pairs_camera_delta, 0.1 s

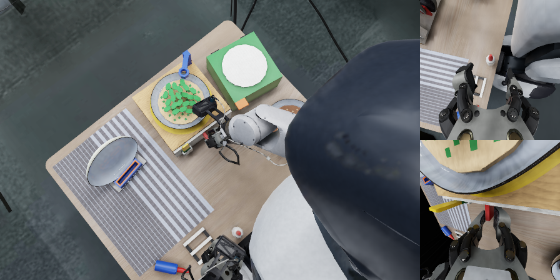R -1 3 1093, -49 17 85, 72 -47 51, 18. L 56 296 963, 40 -43 81, 82 56 -11, 64. Camera 1134, 0 -20 -98

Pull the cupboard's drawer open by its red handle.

R: position x=+8 y=+10 z=-2 rotation rx=-0.9 ry=+0.2 rz=-0.5 grip=-18 | L: position x=+0 y=+0 z=-1 rotation rx=+0.0 ry=+0.1 rz=+0.2 grip=+1
